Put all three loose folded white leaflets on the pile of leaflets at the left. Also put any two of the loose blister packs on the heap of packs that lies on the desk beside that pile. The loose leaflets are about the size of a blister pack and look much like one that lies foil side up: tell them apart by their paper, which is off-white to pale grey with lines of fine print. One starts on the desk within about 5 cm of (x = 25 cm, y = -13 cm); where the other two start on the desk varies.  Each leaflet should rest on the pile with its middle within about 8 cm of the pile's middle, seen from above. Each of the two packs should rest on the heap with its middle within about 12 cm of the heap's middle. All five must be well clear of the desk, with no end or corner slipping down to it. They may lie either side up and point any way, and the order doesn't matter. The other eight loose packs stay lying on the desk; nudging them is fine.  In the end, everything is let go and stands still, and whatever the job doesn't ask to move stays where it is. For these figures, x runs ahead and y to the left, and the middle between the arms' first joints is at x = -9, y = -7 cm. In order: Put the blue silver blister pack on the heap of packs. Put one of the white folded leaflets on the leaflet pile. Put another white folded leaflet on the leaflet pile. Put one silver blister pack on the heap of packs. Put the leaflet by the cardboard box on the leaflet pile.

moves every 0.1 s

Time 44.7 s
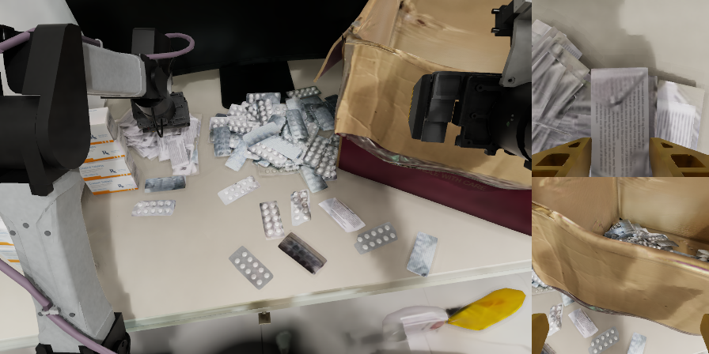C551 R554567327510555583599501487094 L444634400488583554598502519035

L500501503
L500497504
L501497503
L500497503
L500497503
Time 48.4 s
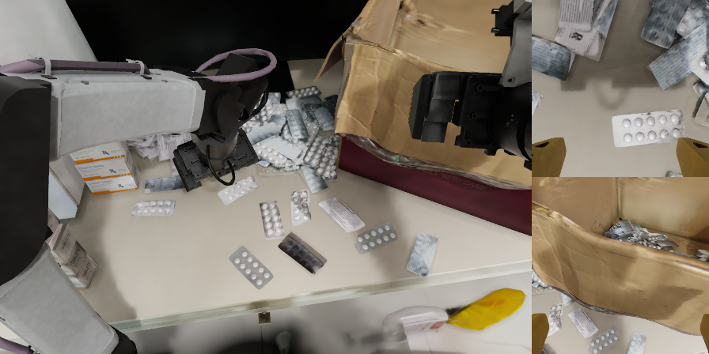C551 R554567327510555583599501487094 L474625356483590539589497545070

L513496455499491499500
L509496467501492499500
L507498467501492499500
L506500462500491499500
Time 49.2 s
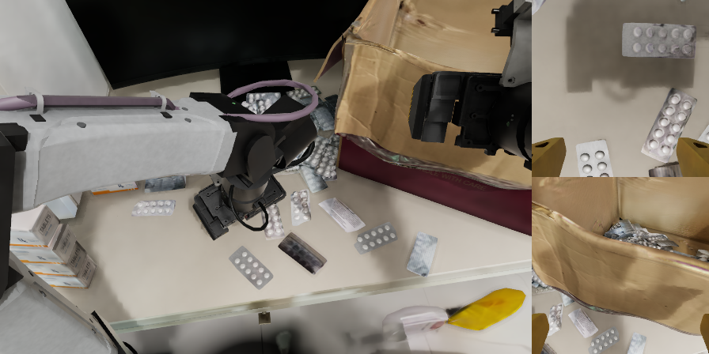C551 R554567327510555583599501487094 L484626335483593533583495556070

L505517462499491499500
L502513469500492499500
L501514475499492499500
L500515478499494499500
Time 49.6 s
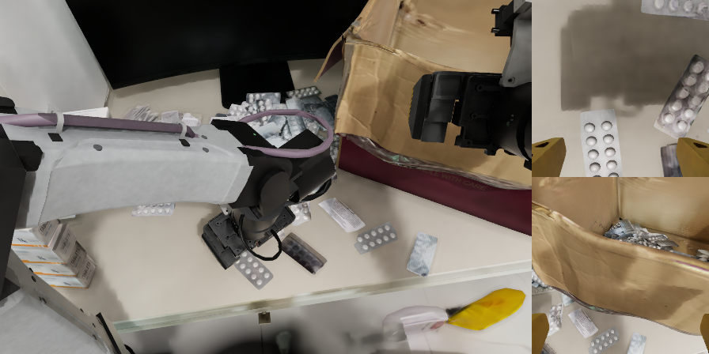C551 R554567327510555583599501487094 L487630327482593531579495561070

L500517480499495500500
L498517481498496501500
L496516483498497502500
L495514485498497502500
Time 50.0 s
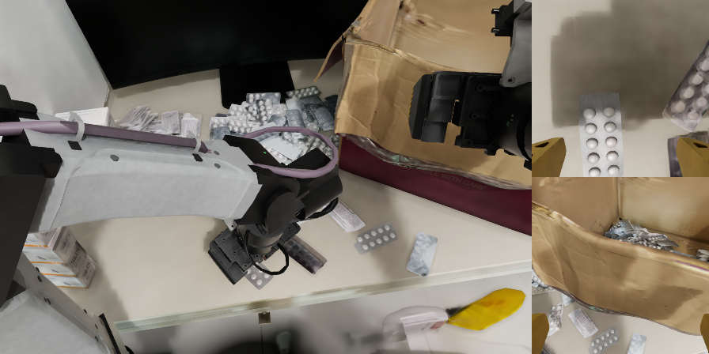C551 R554567327510555583599501487094 L489634323483594530576493565070

L495513486498498502500
L495512486
L495511486
L495511486499499502500
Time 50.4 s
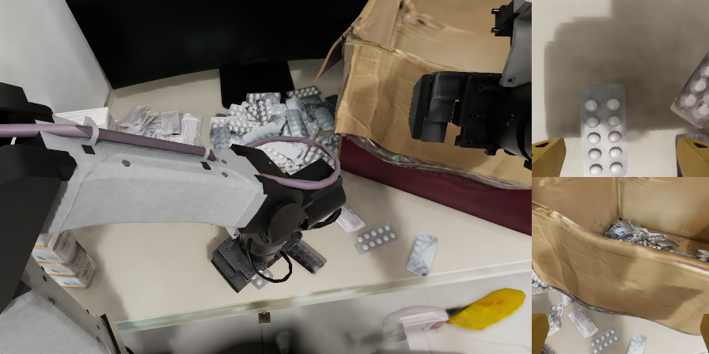C551 R554567327510555583599501487094 L489637321483594529574493566070

L494509489
L493508490499500503500
L493506492499501503500
L492505492499501503500
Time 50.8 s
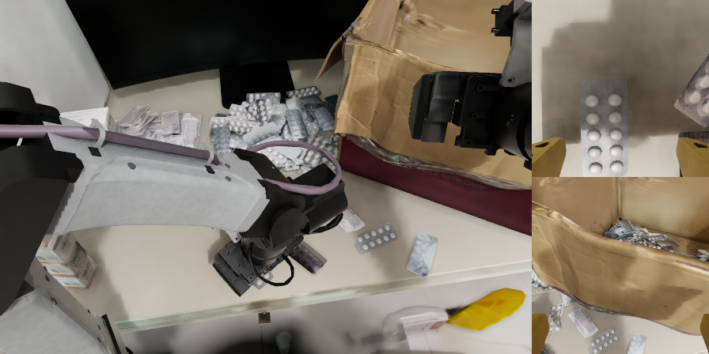C551 R554567327510555583599501487094 L490637320484594529573492567070

L492505492499501503500
L492505492499501503500
L494503494
L497501497
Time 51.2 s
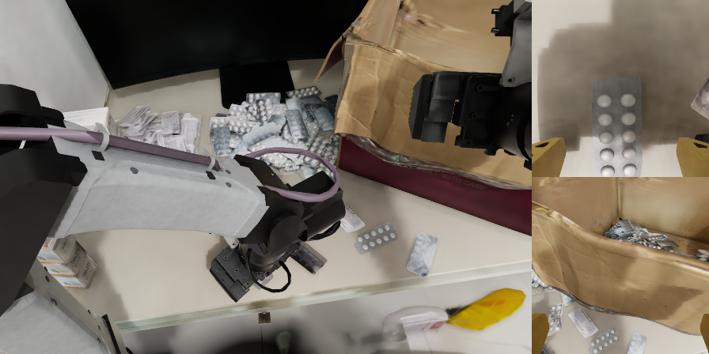C551 R554567327510555583599501487094 L488639318482594528574495567070

L498499499
hold
hold
hold
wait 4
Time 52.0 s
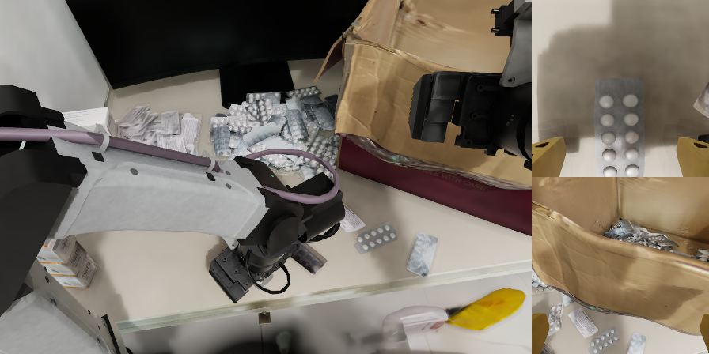C551 R554567327510555583599501487094 L488639318481594528574495567070

hold
hold
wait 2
L502502497499502501500
L504504495499503502500
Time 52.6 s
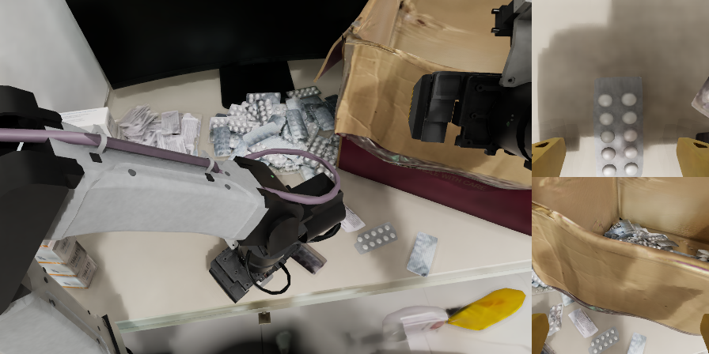C551 R554567327510555583599501487094 L488639318482594528575494566070

L504506496498503503500
L501508498498501503500
L500510499497500504500
L500511500497500504500
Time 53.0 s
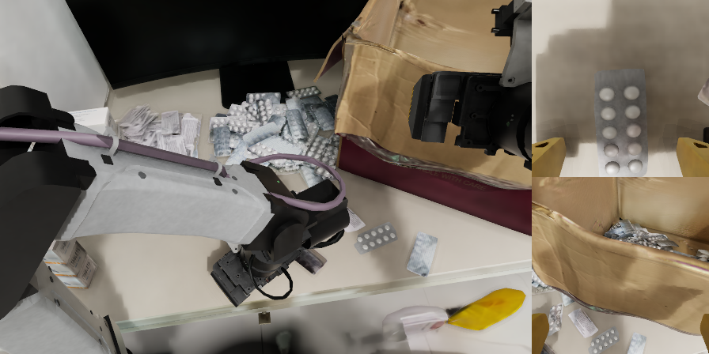C551 R554567327510555583599501487094 L489640317480594527576497565070

L500510500497500504500
L499509499497500504500
L499508499498497503500
L499508499499495502500
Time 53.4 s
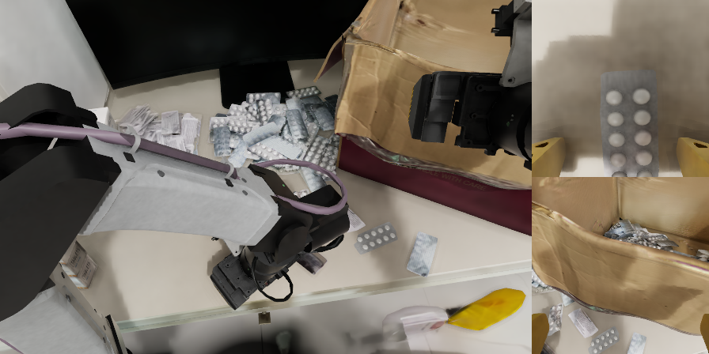C551 R554567327510555583599501487094 L488642316477594526575500566070

L500507500500495501460
L500507500499496501460
L500506499498498501473
L500506499498499502488
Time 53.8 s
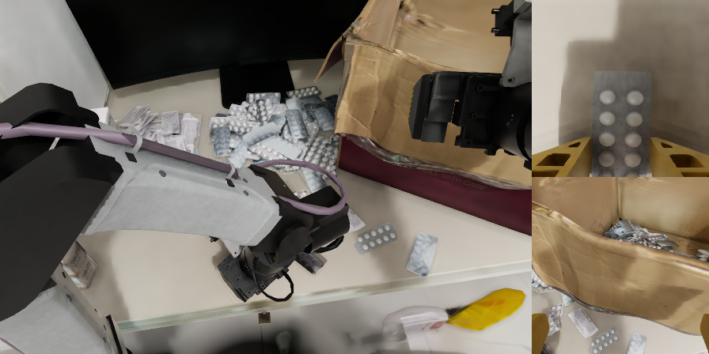C551 R554567327510555583599501487094 L487642316476594526574500568034

L500506499498499502489
L501507499498499501489
L500506499
L503496501500502497490
L506485502502505494490
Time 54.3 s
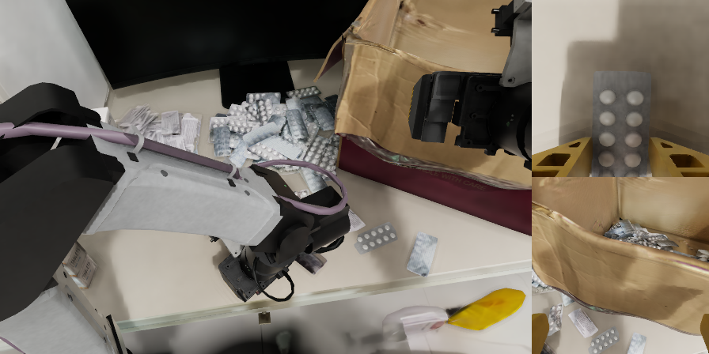C551 R554567327510555583599501487094 L487642316477594526574499568034

L506472502506505488490
L506461502509504483490
L504472501506503487490
L502488500502502494490
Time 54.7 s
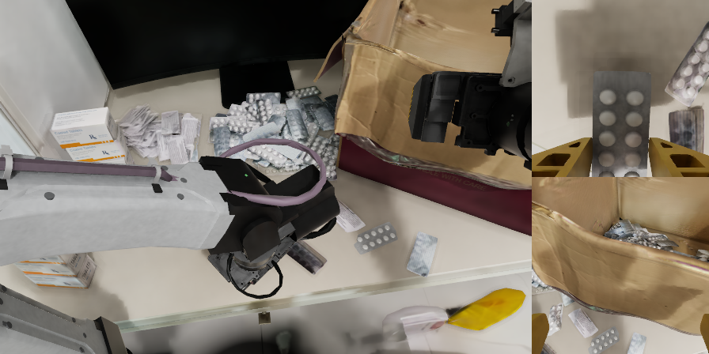C551 R554567327510555583599501487094 L489631318492593535574482565034

hold
L499503498
L500502499
L500502499
hold
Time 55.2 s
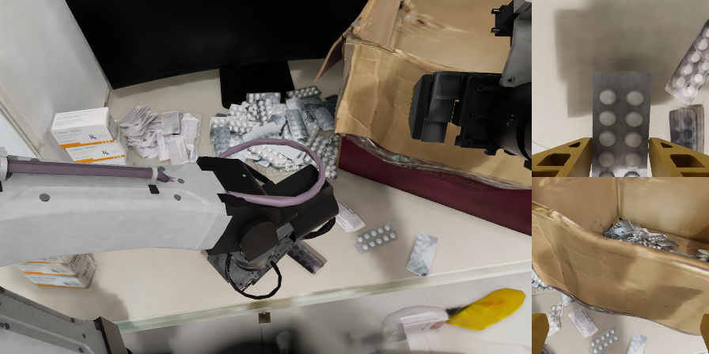C551 R554567327510555583599501487094 L489631317493593535574482564034

hold
hold
hold
hold
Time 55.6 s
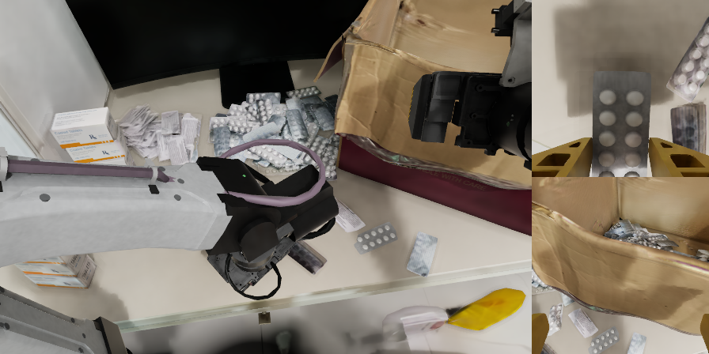C551 R554567327510555583599501487094 L489631317493594534575482564034

hold
L502492511501505500505
L505484522502510500500
L508479535501514500500
L514477543501517499500
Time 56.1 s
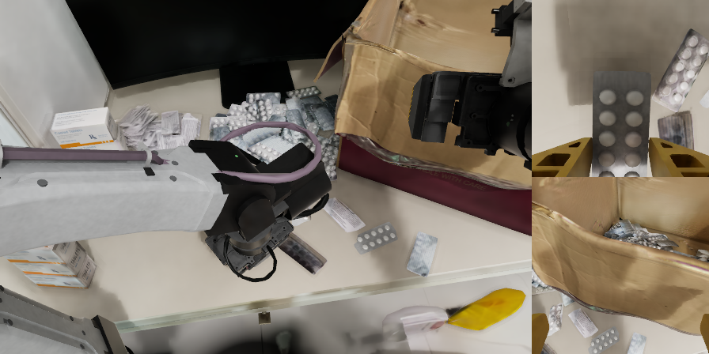C551 R554567327510555583599501487094 L489629324495594534579483559034

L515480543500518500500
L514487542499519500500
L514492543498519500500
L513495544498518500500
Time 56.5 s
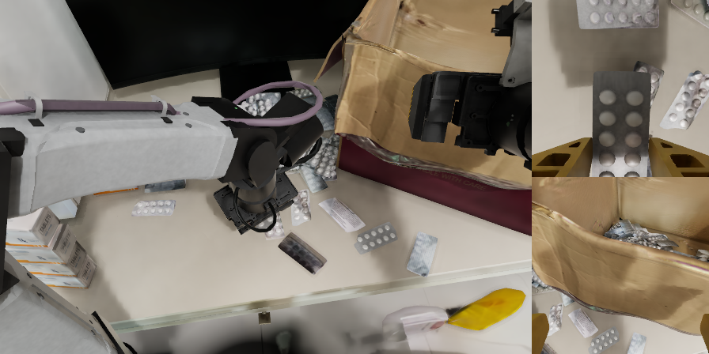C551 R554567327510555583599501487094 L492627337499595532587485547034

L512496545498519500500
L511495546499519499500
L511495547499519499500
L510494547499519499500
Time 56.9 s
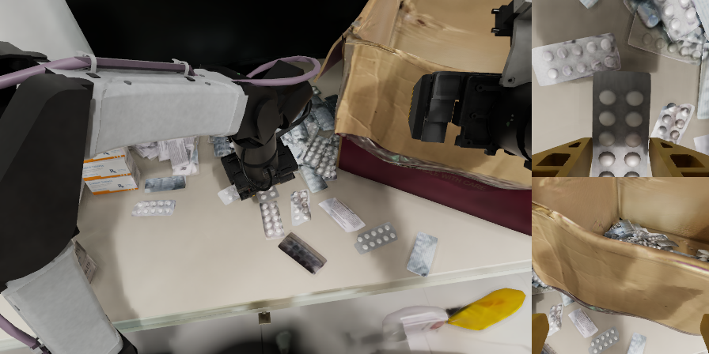C551 R554567327510555583599501487094 L495628351503596529594488533034

L510494547500520499500
L509494543500520499500
L511494542500521500500
L514493542500522501500
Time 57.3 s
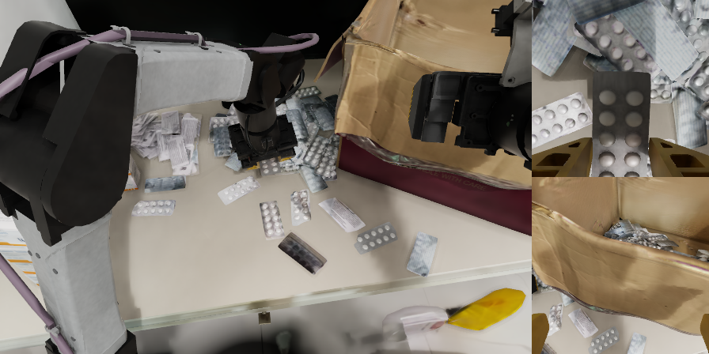C551 R554567327510555583599501487094 L497628365507596526598489515034

L514493537501519500500
L516494537501518500500
L518495536501517501500
L519495537502516500500
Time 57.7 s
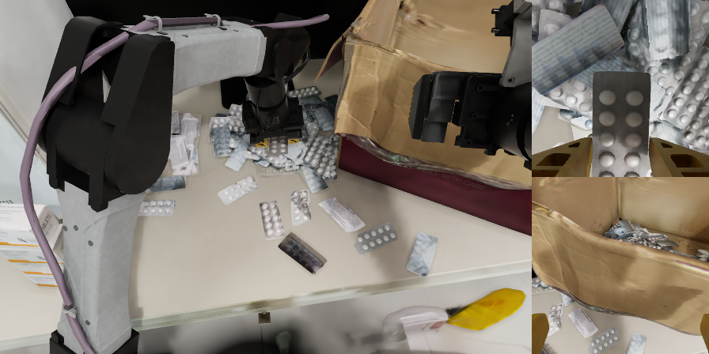C551 R554567327510555583599501487094 L501628376510597524600490500034

L514496527501513500500
L510500522501510500500
L507503520501508499500
L506506518501507499500
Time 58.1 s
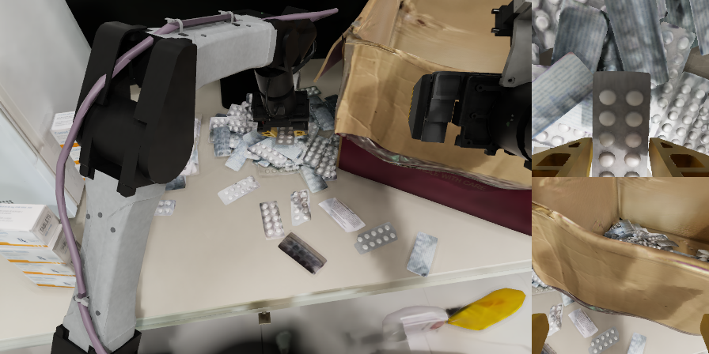C551 R554567327510555583599501487094 L505630383511597523599492488034

L504506514500505499500
L504503513500504499500
L504500511500503499500
L503500509
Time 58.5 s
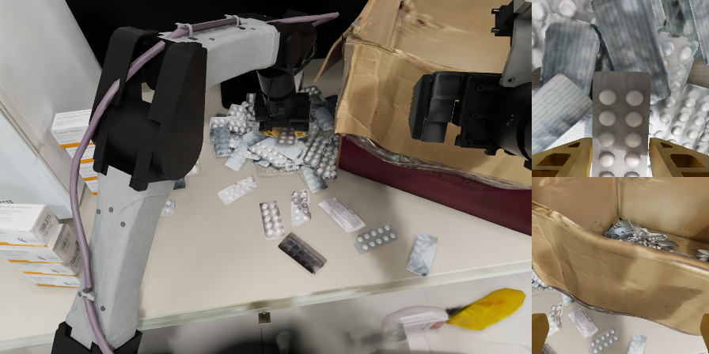C551 R554567327510555583599501487094 L506633386511597522598492483034

L502502506
L501504505
L501505505
L500506504
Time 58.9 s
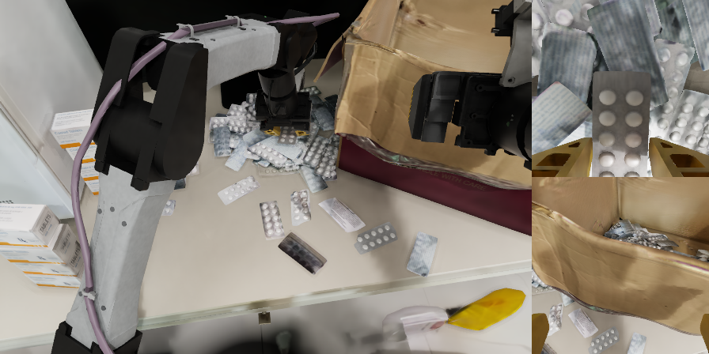C551 R554567327510555583599501487094 L507633387512597523598492482034

L499506502
L499506501
L499505501
L499504501
L499504501
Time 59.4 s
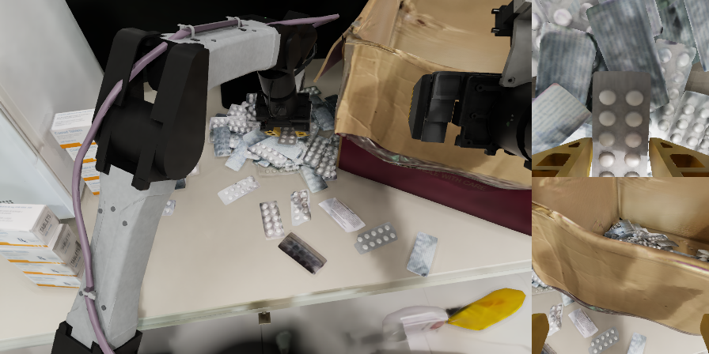C551 R554567327510555583599501487094 L507634387512597522598492482034

L499504501
L499503501
hold
hold
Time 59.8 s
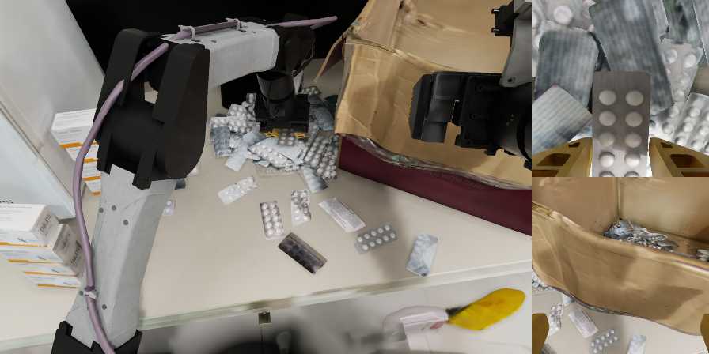C551 R554567327510555583599501487094 L507635387512597522598491482034

hold
hold
L501499500501500500514
L501499500501500500512
L500500499500500500507
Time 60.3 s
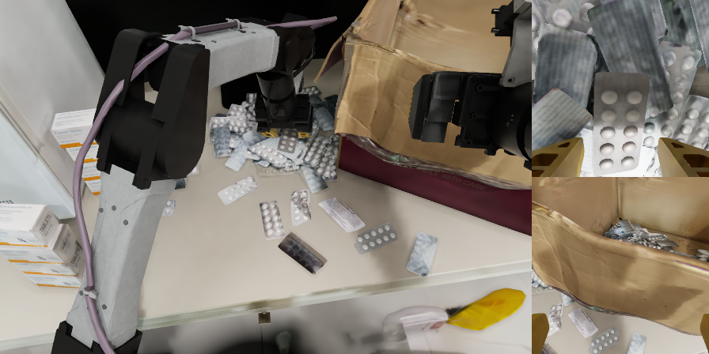C551 R554567327510555583599501487094 L507635387513597522598491482046

hold
hold
hold
L500490500502500499500
L500482500503500499500
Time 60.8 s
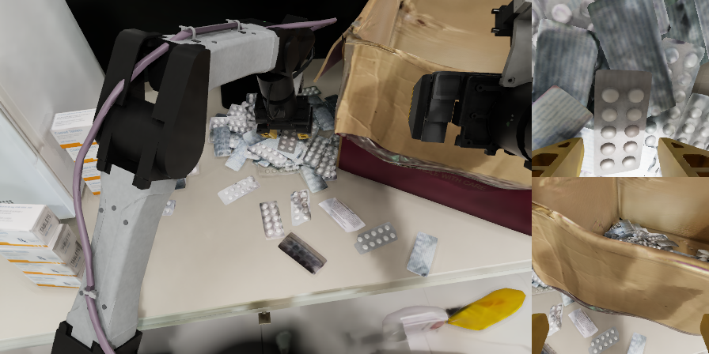C551 R554567327510555583599501487094 L507635387513597522598491482046

L496471491507498497500
L492458483511496496500
L490455472514492496531
L489456470516489496531
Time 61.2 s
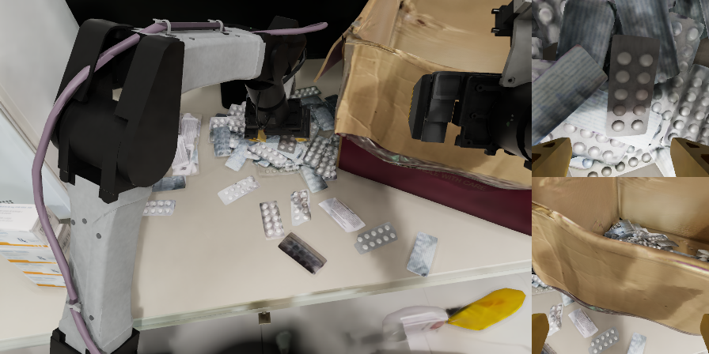C551 R554567327510555583599501487094 L503630380515594529598489486069

L489467464514487498515
L493479473509491500500
L495486473510489501500
L496487471513487502500
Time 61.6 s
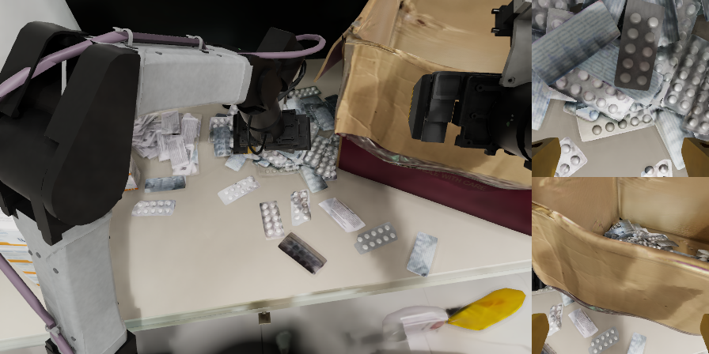C551 R554567327510555583599501487094 L500627369512591539599490493077

L496487466513486502500
L501486467515484502500
L502488468517482502500
L502491471515483502500
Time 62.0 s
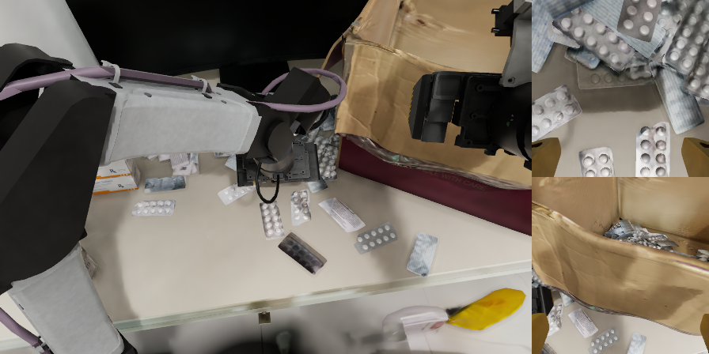C551 R554567327510555583599501487094 L501628355504587549600494502077

L507490473516483501500
L512487476518483501500
L517485475519483500500
L521485478519483500500
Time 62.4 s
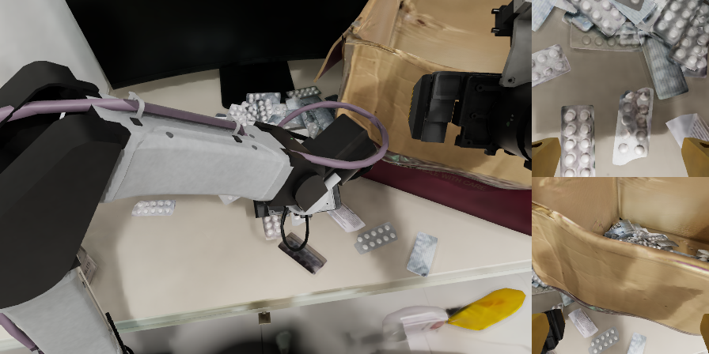C551 R554567327510555583599501487094 L507628344496580560599496512077

L523489482518483501500
L531491486518483500500
L525487495516487497500
L527493502515486496500
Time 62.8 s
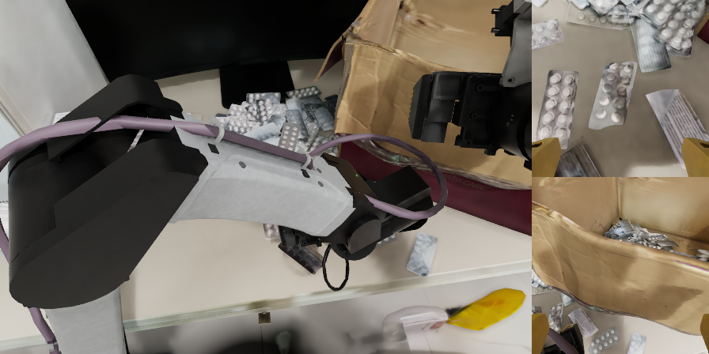C551 R554567327510555583599501487094 L515630337485573567597499522077

L528500504513485499500
L533507503512486500500
L528505502511489498500
L523502508510490496500
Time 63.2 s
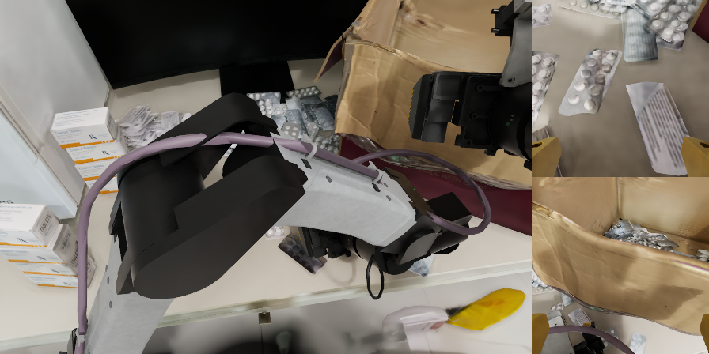C551 R554567327510555583599501487094 L522635337474568568594501534077

L519500512508490497500
L516501512506491498500
L513502511506492498500
L511500510505494498500
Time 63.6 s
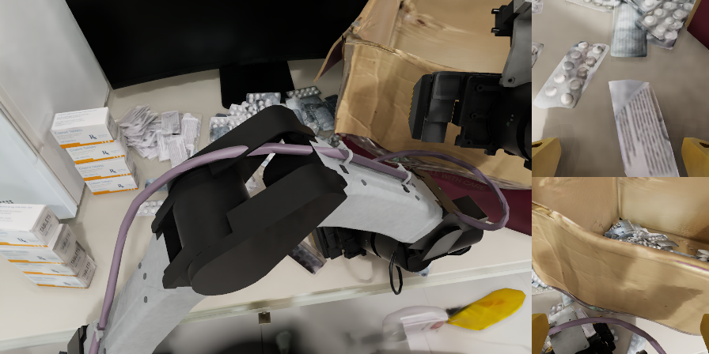C551 R554567327510555583599501487094 L527638338469567567591501541077

L510499509505495499500
L509499509504496500500
L508500509504496500500
L507500509504495500500
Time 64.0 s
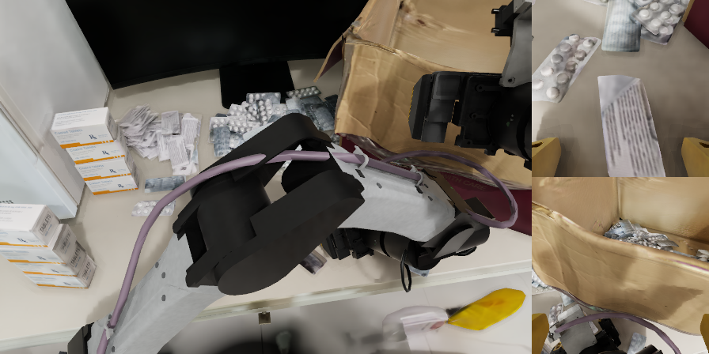C551 R554567327510555583599501487094 L529640339466567566589502545077

L506499509504496499500
L505497508504497499500
L503495507504498499500
L503494506504499499500
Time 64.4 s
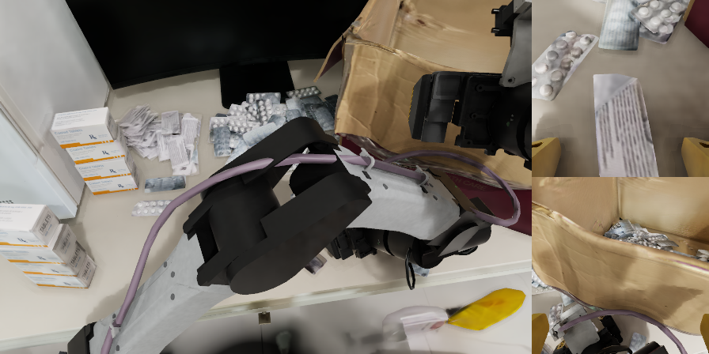C551 R554567327510555583599501487094 L530641340464567566588501547077

L502494506504499500500
L502494506504499500500
L502494506504499500500
L501495505503500500500
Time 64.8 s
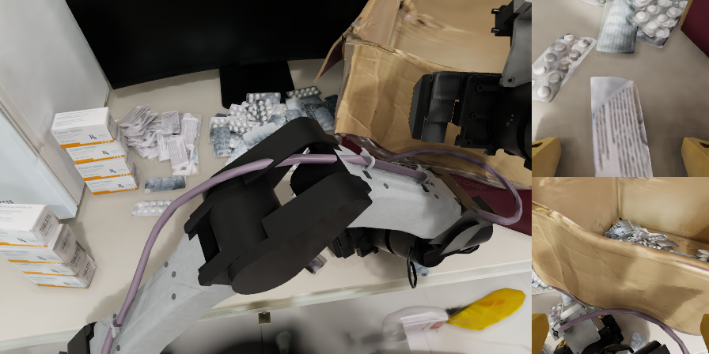C551 R554567327510555583599501487094 L530640341464566567588500547077

L500497503
L500498502
hold
hold
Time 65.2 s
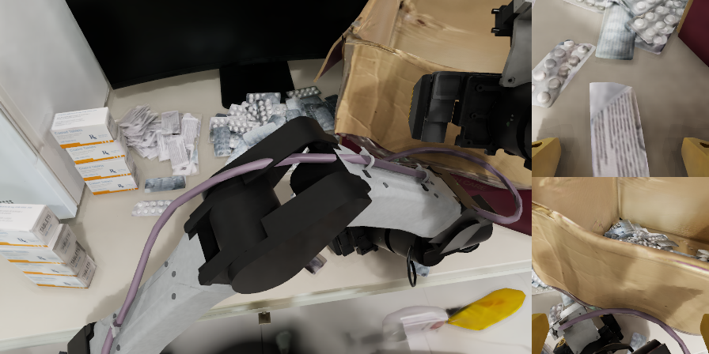C551 R554567327510555583599501487094 L530639341464564568588499547077

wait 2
L499506499499500501500
L498512499499500503500
L496515498498500504500
L493514497498500504500
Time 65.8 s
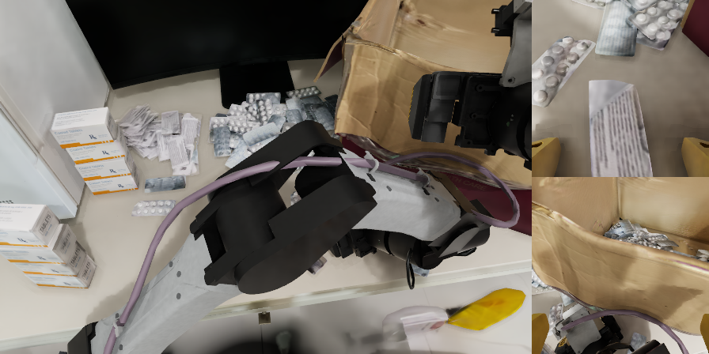C551 R554567327510555583599501487094 L530641341463563568588501547077

L494510496498498501500
L494510496499497500500
L495510496499497500460
L495510496498498501460
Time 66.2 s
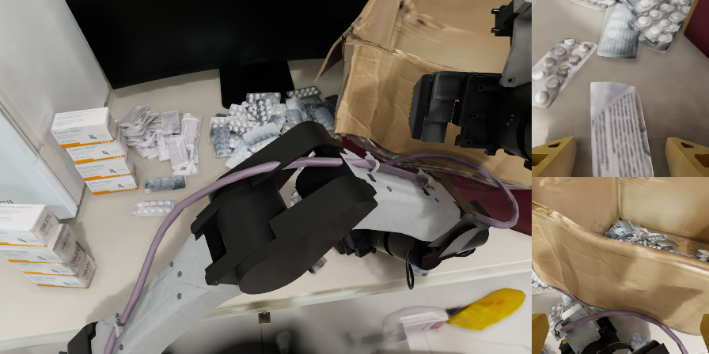C551 R554567327510555583599501487094 L529641342462563568588500548056

L496510496498498500472
L497510496497499500490
L497510495497499500492
L496510495497499500492
L496509495497499500492
L500499494497501499490
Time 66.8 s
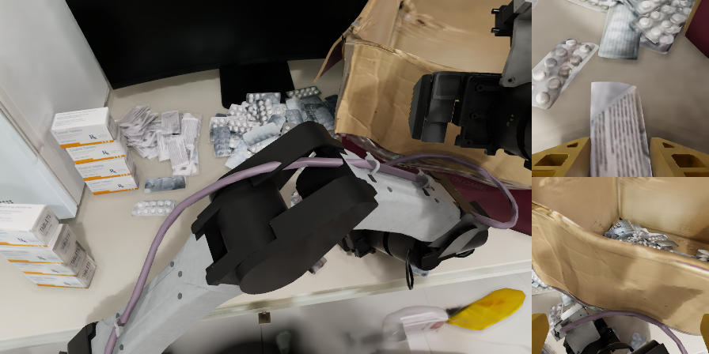C551 R554567327510555583599501487094 L529641342462562569587500549036

L505488492497503498490
L511479482498507496490
L517470473499509494490
L515470476499508494490
